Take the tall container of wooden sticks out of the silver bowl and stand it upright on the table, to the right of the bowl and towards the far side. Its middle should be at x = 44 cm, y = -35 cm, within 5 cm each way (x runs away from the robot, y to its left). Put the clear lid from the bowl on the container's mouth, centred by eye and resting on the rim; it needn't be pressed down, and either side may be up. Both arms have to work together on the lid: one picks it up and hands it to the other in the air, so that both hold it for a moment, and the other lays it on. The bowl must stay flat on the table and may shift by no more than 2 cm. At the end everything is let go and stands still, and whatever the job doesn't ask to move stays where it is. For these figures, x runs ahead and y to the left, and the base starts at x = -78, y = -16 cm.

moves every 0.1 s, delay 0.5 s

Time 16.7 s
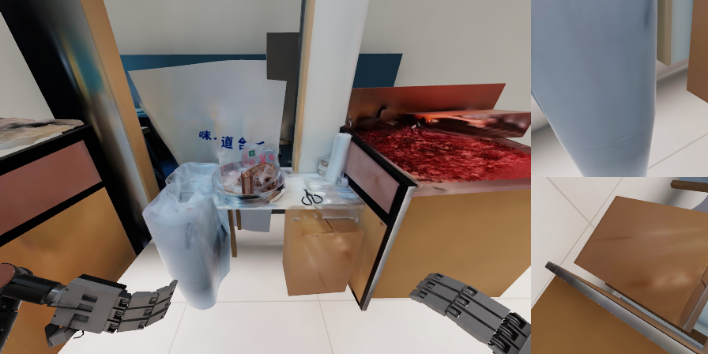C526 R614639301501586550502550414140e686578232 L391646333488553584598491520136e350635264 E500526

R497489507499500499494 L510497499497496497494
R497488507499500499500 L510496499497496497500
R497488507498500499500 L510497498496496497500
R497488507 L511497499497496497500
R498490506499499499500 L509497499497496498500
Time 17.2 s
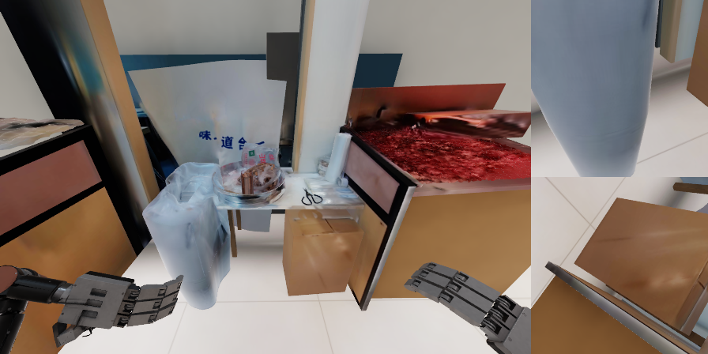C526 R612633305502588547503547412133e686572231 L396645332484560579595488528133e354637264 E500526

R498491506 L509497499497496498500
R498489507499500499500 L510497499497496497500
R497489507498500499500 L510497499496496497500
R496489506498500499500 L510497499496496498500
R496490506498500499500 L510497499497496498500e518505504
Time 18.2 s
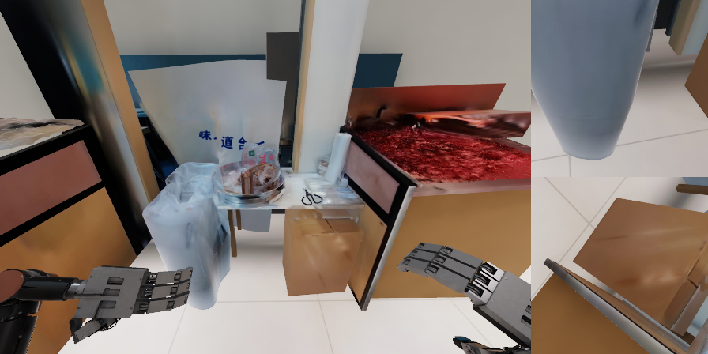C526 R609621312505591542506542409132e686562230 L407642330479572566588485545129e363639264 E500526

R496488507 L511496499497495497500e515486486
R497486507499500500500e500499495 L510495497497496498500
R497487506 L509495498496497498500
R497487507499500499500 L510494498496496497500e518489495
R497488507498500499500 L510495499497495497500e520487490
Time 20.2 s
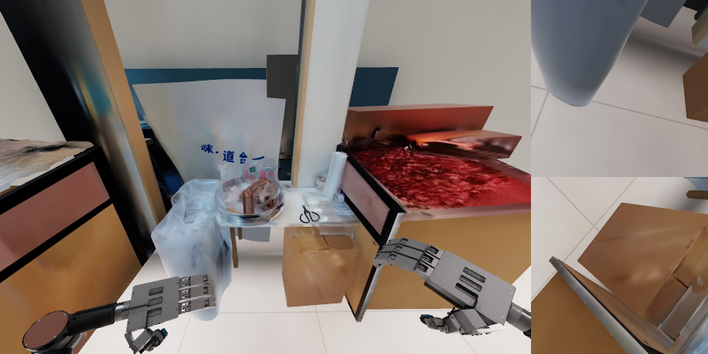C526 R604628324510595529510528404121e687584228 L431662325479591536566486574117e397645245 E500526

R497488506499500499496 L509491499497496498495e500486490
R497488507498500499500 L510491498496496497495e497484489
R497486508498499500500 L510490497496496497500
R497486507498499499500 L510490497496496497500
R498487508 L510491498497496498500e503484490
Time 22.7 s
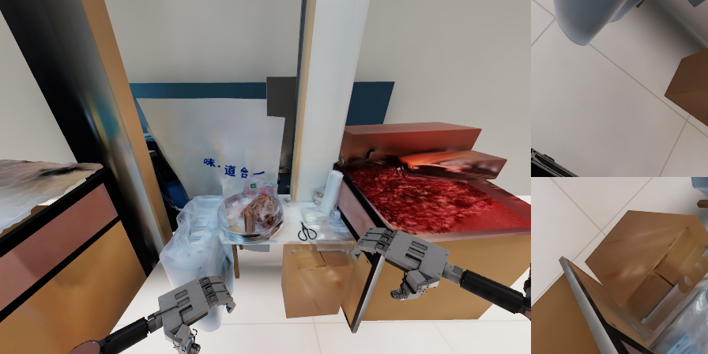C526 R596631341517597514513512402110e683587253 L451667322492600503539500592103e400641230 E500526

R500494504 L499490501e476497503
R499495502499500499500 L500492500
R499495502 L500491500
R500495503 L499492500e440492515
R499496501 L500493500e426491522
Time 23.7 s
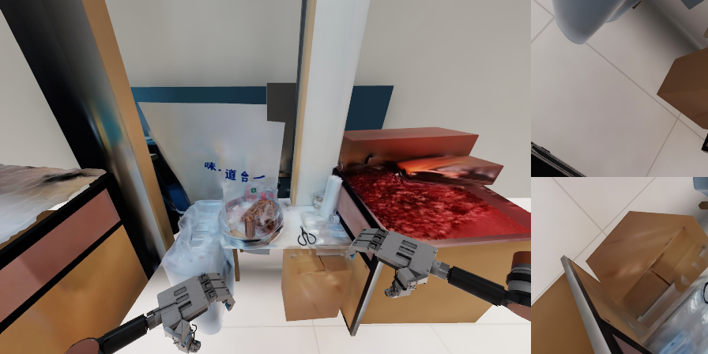C526 R593638344519598512515509402110e680591259 L449668321493600502537500593100e371643237 E500526

R500498501 L498497502
hold
hold
hold
hold
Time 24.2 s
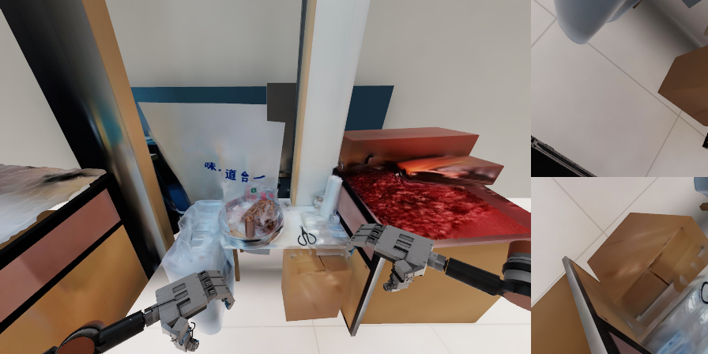C526 R592635346519598510515507401110e680588263 L450663321492600503538501593100e345630256 E500526

B505500501
B510500502
B515500502
B518500502
B520500503
B520500503
B520499503
B520499504
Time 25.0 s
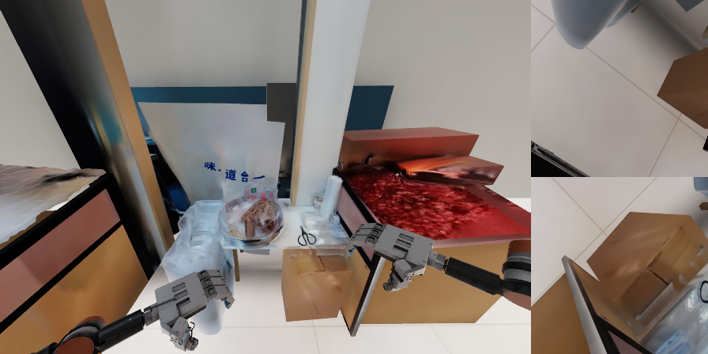C526 R592635347519598510515507401110e680588264 L449663322492600503538500593100e343628259 E500526

B520499504
B521499504
B521499504
B521499503
B521499503
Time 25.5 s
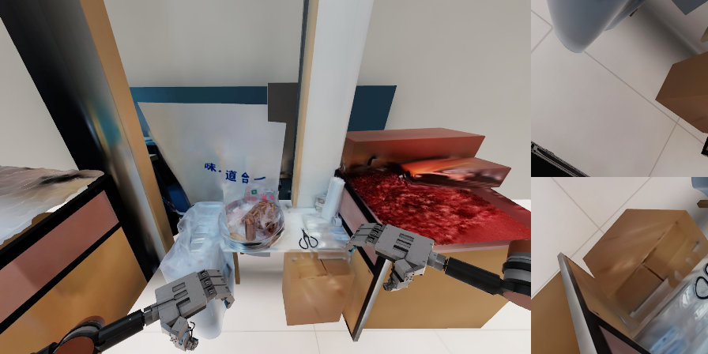C527 R591639348519598510515507401110e679592265 L448667324492600503538500592100e342632261 E500526

B520499503
B520499504
B520499504
B520499504
B520499503
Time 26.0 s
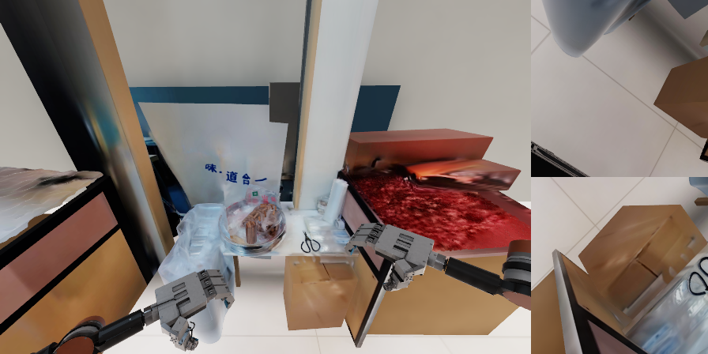C526 R594635348519598510514507401110e682588263 L451663323492600503539500592100e345628261 E500526

B520499503
B521500503
B521500504
B521500504
B521500504
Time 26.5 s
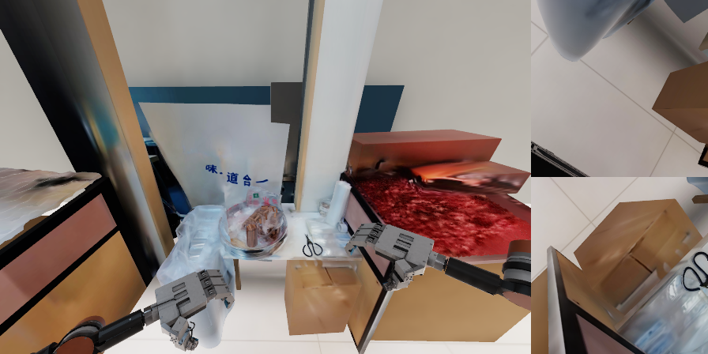C525 R590631347519598510514507401110e677584263 L447659323492600503539500592100e340625261 E500526

B520500504
B520500503
B520500503
B520500503
B520500503
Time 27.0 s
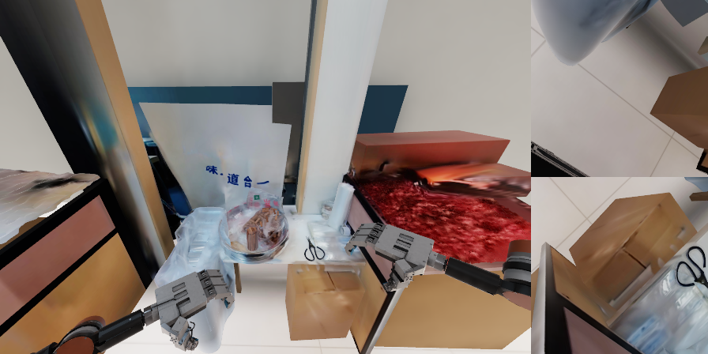C526 R595635349519598510515507401110e684588266 L453663323492600503538500593100e347628260 E500526

B521500504
B521500504
B521500504
B520500504
B520501504
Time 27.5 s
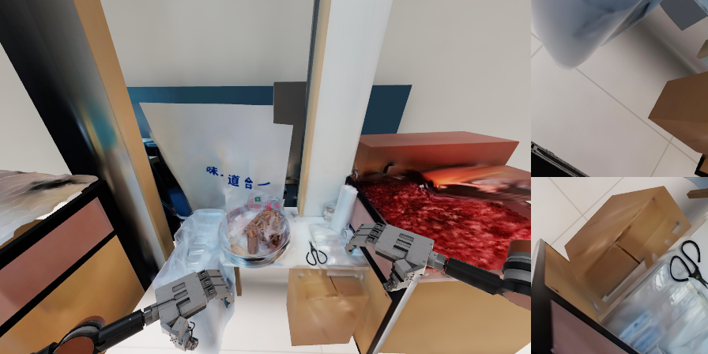C526 R594633348519598510515507401110e682586265 L451661323492600503538500592100e345626260 E500526

B520501503
B520501503
B521501503
B521501503
B521501503
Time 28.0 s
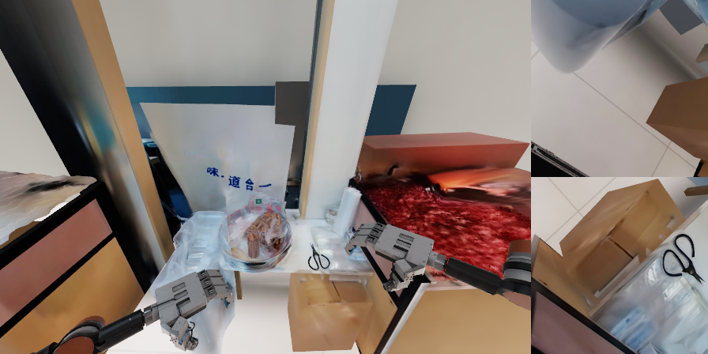C525 R592632350519598510516507401110e681585267 L449660323492600503537500593100e344625260 E500526

B521501503
B520501504
B520501504
B520501504
B520502504
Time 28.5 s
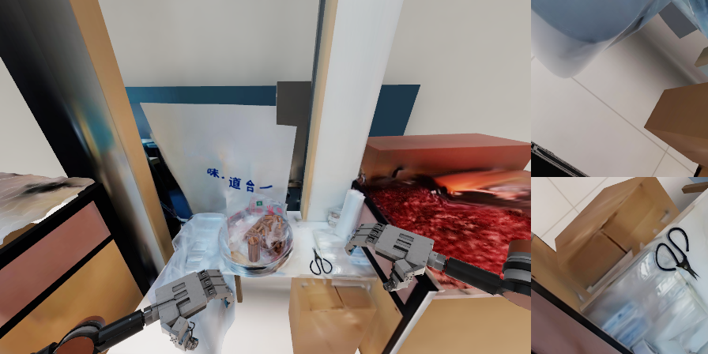C526 R597633347519598510514507401110e684586263 L454661322492600503538500592100e348626260 E500526

B521502504
B521502503
B521501503
B521501503
B520501504
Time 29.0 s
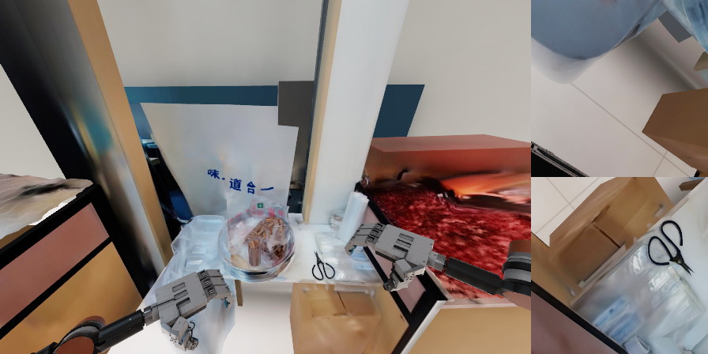C526 R592634347519598510514507401110e680587262 L450662322492600503538500592100e343627259 E500526

B520501504
B520501503
B520501503
B521502504
B521502504
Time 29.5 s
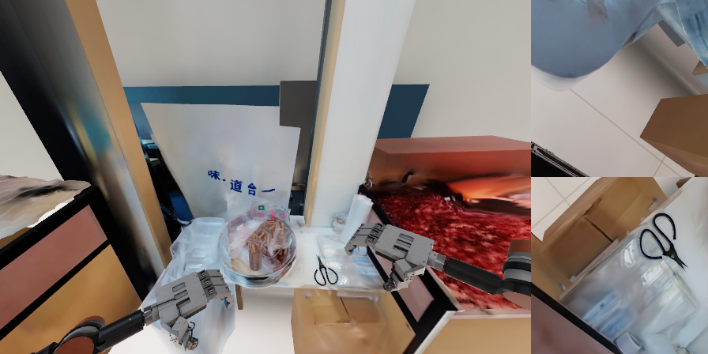C526 R593633347519598510515507401110e681586263 L451661322492600503538500592100e344626259 E500526

B521502504
B521501503
B520501503
B520501503
B520501504
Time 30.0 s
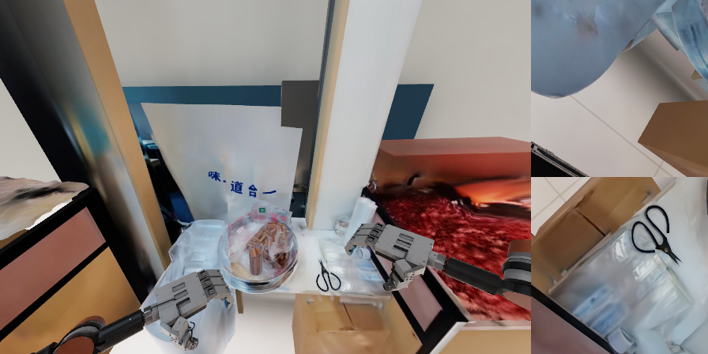C526 R593634347519598510514507401110e681587262 L450662323492600503539500592100e344627261 E500526

B520501504
B521501504
B521501504
B521502504
B521502503
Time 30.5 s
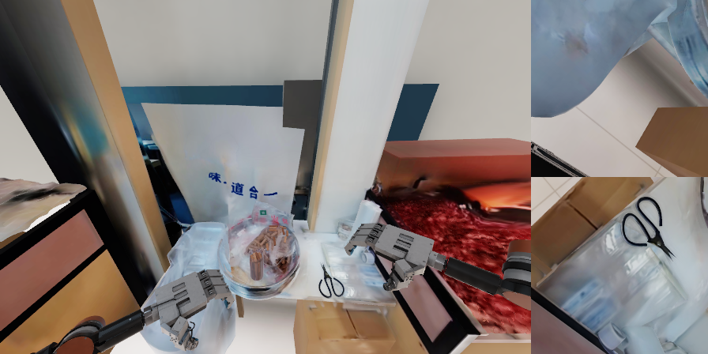C527 R592636346519598510514507401110e680588262 L449664322492600503539500592100e343629260 E500526

B520502503
B520501503
B520501503
B520501504
B521501504
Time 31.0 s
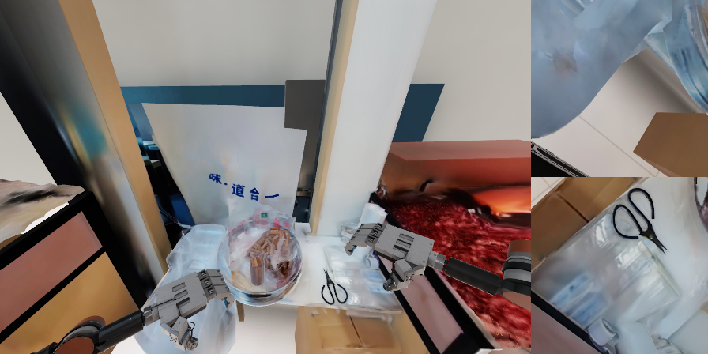C526 R593632348519598510515507401110e681584264 L450659323492600503538500592100e344625260 E500526

B521501504
B521501503
B521501503
B520502503
B520502504
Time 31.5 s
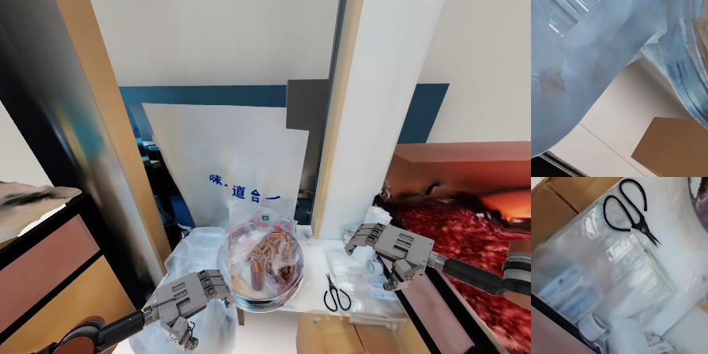C526 R592634348519598510514507401110e680587263 L450662324492600503539500592100e343627262 E500526

B520502504
B521501504
B521501503
B521501503
B521501504
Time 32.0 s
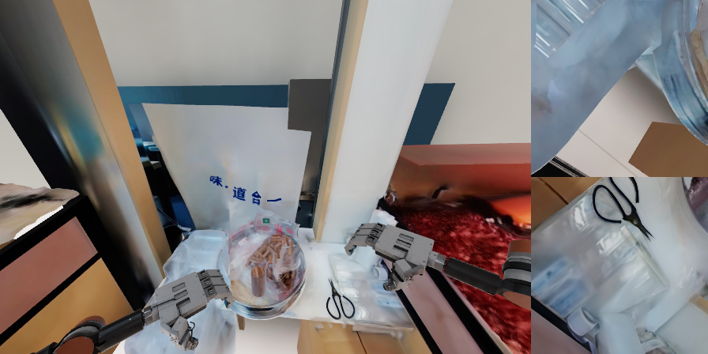C526 R596634351519598510515507401110e684587267 L454662326492600503538500592100e347628264 E500526

B520501504
B520501504
B520501503
B521501503
B521502503
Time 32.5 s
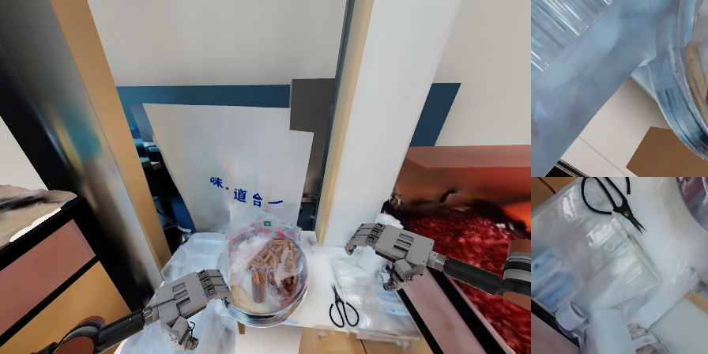C526 R593634346519598510514507401110e681587262 L451662322492600503539500592100e344628259 E500526

B521502504
B521502504
B520501504
B520501503
B520501503
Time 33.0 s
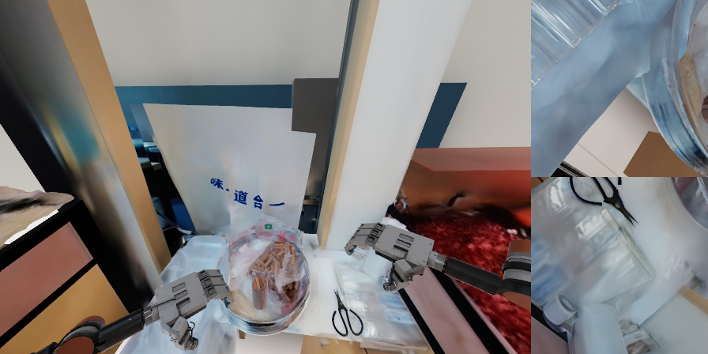C526 R593633346519598510514507401110e680585262 L450660322492600503539500592100e343626260 E500526

B521501503
B521501503
B521501504
B521501504
B516501503
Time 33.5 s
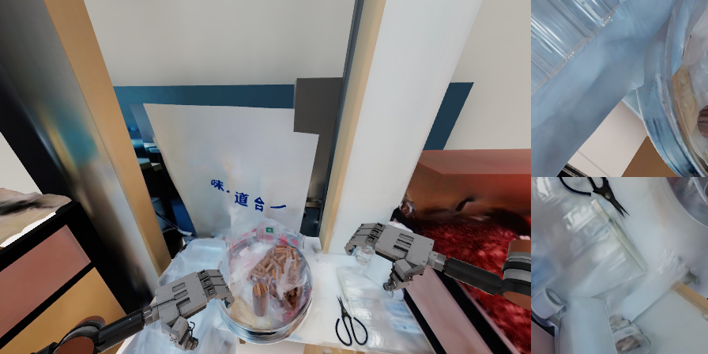C526 R593633345519598510514507401110e680585261 L450660321492600503539500592100e344626259 E500526

B510502502
B506502501
hold
hold
hold
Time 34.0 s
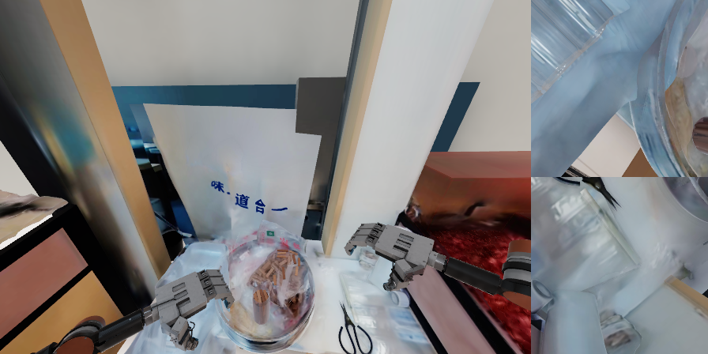C526 R595632348519598510515507401110e683585263 L452660322492600503538500593100e346626258 E500526

hold
R497500500e499498503
R490501499499498500500e497500507
R481500500500495501500e495502511
R472503498499494504500e492507515
R464504497499493504500e488510519
R457504496500492505500e484512523
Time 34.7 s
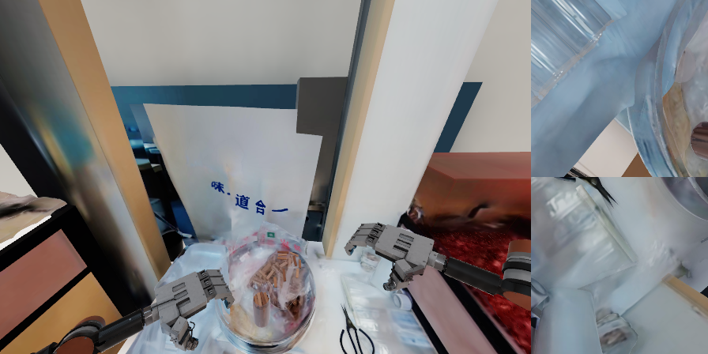C525 R592634346518598509514506401110e680586264 L450661321492600503538500592100e344626258 E500526

R451503496500492506500e481513525
R448503497500493507500e477512528
R445501497500493508500e475510530 L500498499e503509495
R443505499498495507500e470516532 Le503514494
R444507500499497506500e465520527 L500503501
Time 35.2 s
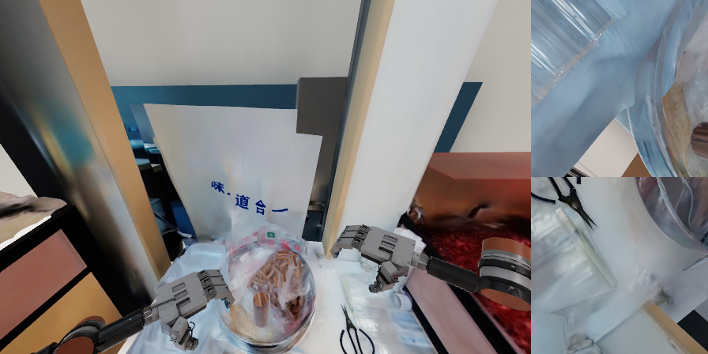C525 R576635345512599511526508404111e674590273 L450661321492600503538500592100e344626258 E500526

R445508499499498506500e463519524 L500502499
R446510499499500504500e460519521 L501501498
R449512500500502503500e458518518
R452516499499502501500e457517515
R456518498499503499500e456516511
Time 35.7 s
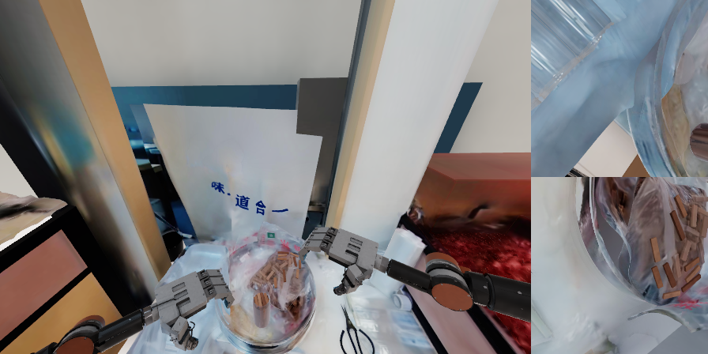C525 R546637345498599513535512407111e659599286 L450661321492600503538500593100e344626258 E500526

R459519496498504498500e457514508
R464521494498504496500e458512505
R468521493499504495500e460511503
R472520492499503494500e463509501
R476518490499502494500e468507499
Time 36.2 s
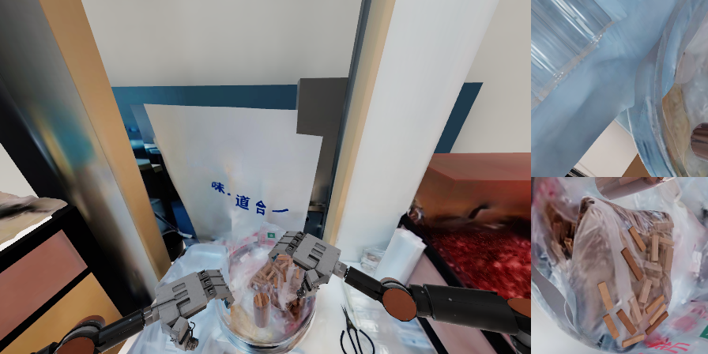C525 R519644346496599513530514406111e636608296 L450661321492600503538500593100e344626258 E500526

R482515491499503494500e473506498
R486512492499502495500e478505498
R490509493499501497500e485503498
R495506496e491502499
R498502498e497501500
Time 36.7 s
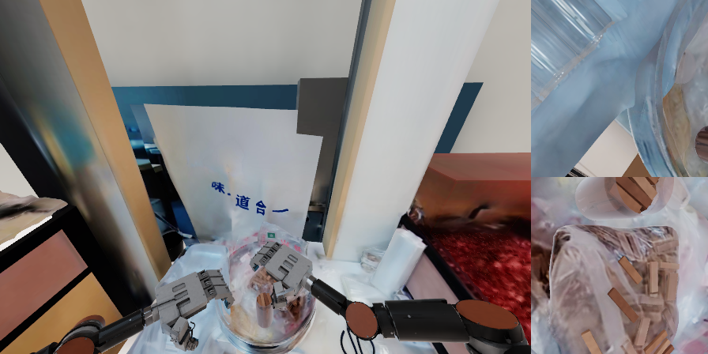C525 R504655344507599511524509403111e616613297 L450661321492600503538500593100e344626258 E500526

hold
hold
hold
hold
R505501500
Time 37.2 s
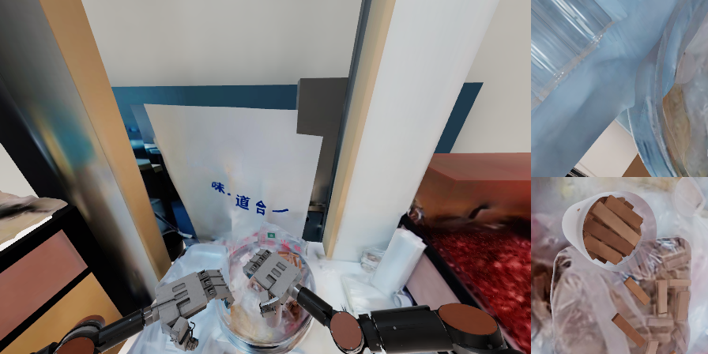C525 R500659341513599510522507403111e609614296 L450661321492600503538500593100e344626258 E500526

R512501500
R510501501
R510501501
R513501500e512509493
R514502501e513510491
R511502500
R508507500500500499496
R505512501
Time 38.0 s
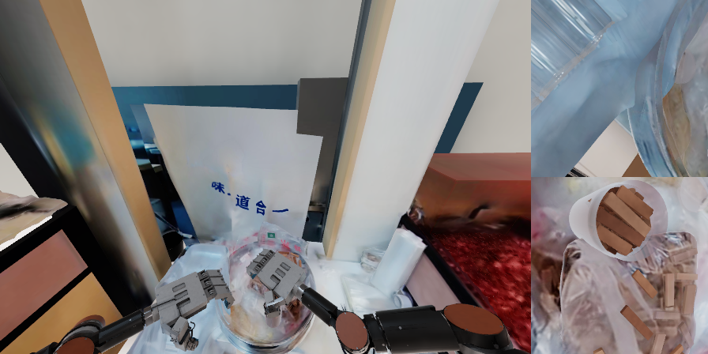C525 R504659341513599510522507403111e613615296 L450661321492600503538500593100e344626258 E500526

R504514501
R503511500
R502511500500500500494
R500514501500500500494e498508493
R500515501
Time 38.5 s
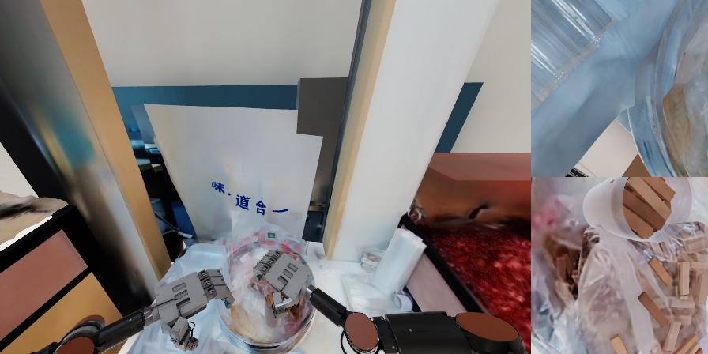C525 R509662341514599510522507403107e617618293 L450661321492600503538500593100e344626258 E500526

R499510500
R499509501500500500494
R499510501500500500494
R499506502500500499479
R497502503500500500479
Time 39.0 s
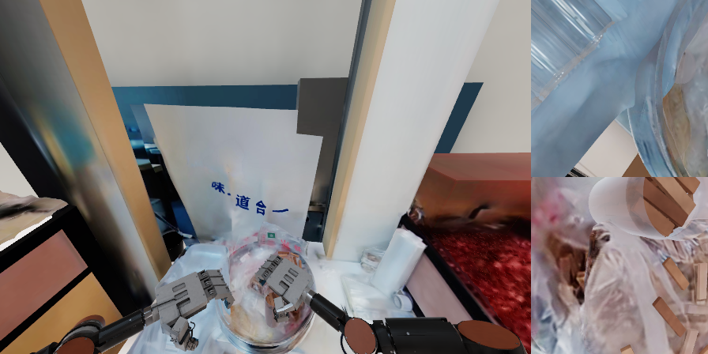C525 R510669342514599510522507403100e617620291 L450661321492600503538500593100e344626258 E500526

R498500502500500500484
R500500501500500500480
hold
hold
hold
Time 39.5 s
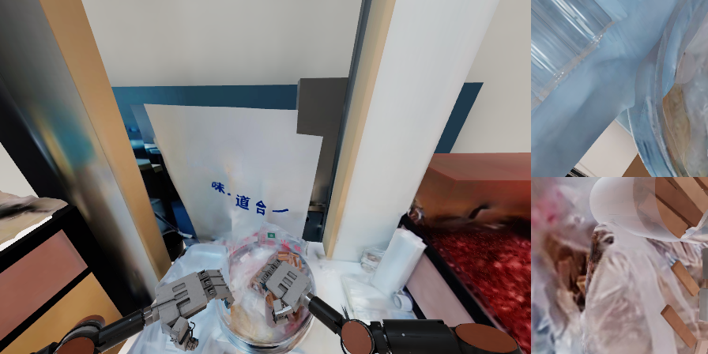C525 R509672343514599510522507403069e616621290 L450661321492600503538500593100e344626258 E500526

hold
hold
hold
hold
hold
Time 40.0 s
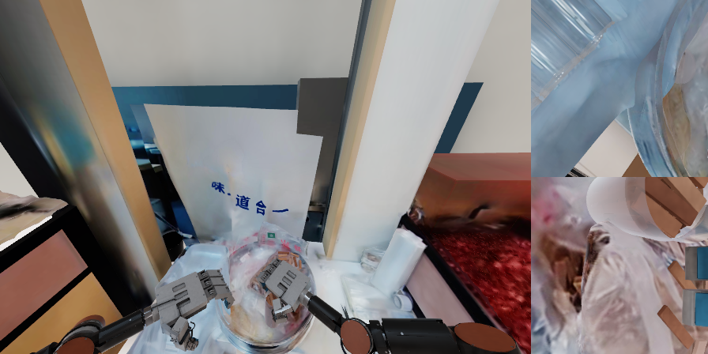C525 R509672343514599510522507403052e615620290 L450661321492600503538500593100e344626258 E500526

R500495500
R501489500
R500492500
R500492500
R501488500
R501487500
R501487500
R501487500
R501487501
R501487501
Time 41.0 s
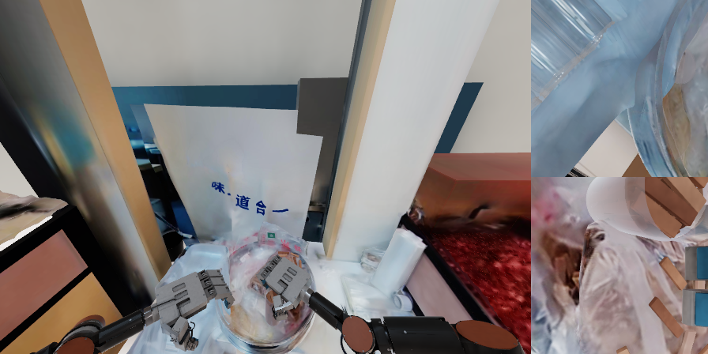C525 R509666343514599510522507403052e617619291 L450661321492600503538500593100e344626258 E500526

R501487500
R501487500
R502487500
R502487500e502501499
R501487501e501503498
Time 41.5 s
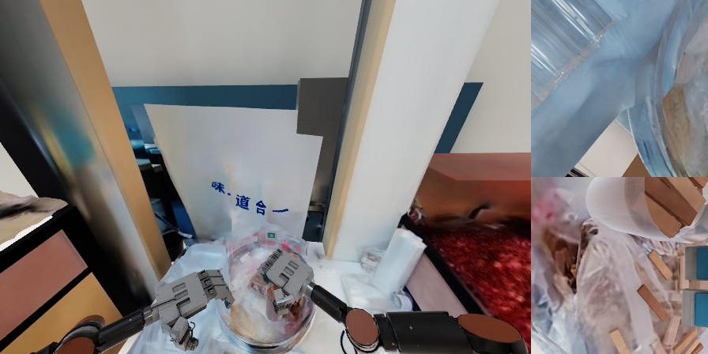C525 R510659343514599510522506403051e618617293 L450661321492600503538500593100e344626258 E500526

R500487500
R501487500
R501487500
R501487500
R502487500e500502499
